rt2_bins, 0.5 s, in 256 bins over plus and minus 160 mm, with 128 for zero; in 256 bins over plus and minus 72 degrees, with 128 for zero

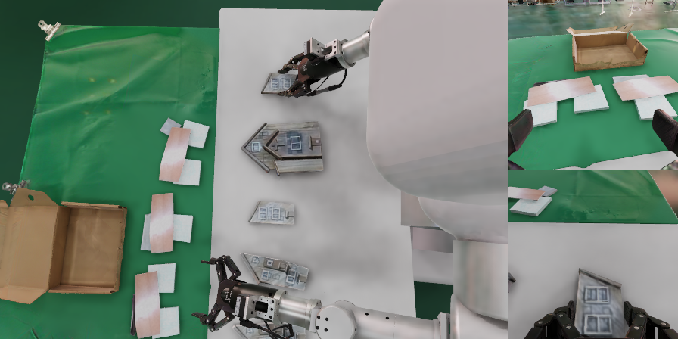R 232 -362 11, 65 5 -76, 7 -100 0, 69. L 423 262 116, 90 -4 -44, -6 -100 -4, 119. Camera 279 105 990, 2 -18 -98, -100 -9 0

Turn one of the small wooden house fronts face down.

0 130 130 136 128 128 125 156 128 128 128 128 128 128 0
